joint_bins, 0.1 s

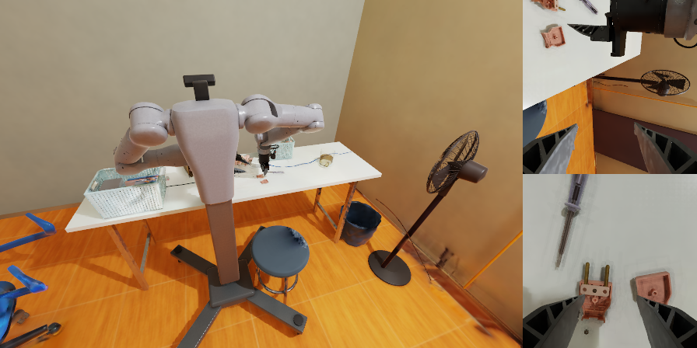R joints -52 -13 14 -112 177 -35 -53, 271 -310 44, 0 0 -100, -100 1 0, 44. L joints 55 -54 -5 -117 -131 19 22, 154 -176 172, -17 -89 -43, 1 -44 90, 48. Camera -785 19 783, 79 -24 -56, -28 -96 0

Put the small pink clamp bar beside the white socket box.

128 126 130 130 129 127 126 142 128 128 128 128 128 128 128 158
